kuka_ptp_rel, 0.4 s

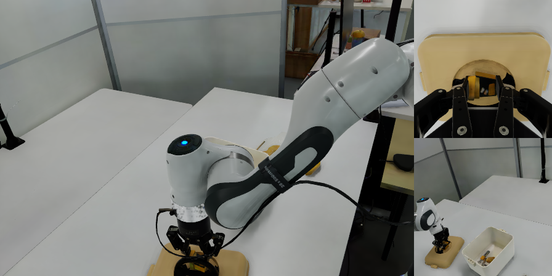R joints 18 12 11 -119 -3 131 102, 508 287 64, 1 1 -100, -94 -33 -2, 43. Camera 138 710 787, 49 -67 -55, -83 -55 -7

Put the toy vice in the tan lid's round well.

PTP_REL {A1 -0.01, A2 -0.05, A3 0.05, A4 -0.09, A5 -0.01, A6 0.04, A7 0.05}
GRIP(3.0)
